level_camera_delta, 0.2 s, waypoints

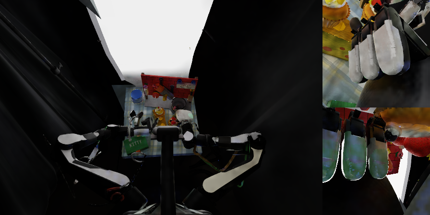R 66 973 408, -74 64 20, -25 1 -97, 63, tips 47 122 71, 59 38 85, 27 85 -5, 45 78 -12, 57 81 -32. L -83 931 435, 32 57 76, 92 2 -40, 82, tips 32 -128 75, 37 -21 85, 18 -76 6, 34 -76 -8, 48 -75 -21. Camera 1076, -1 88 47, 100 1 0

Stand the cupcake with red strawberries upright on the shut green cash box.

R466472482501489501456 L446504494505487503505t500501500i500499500m500500500l500500500
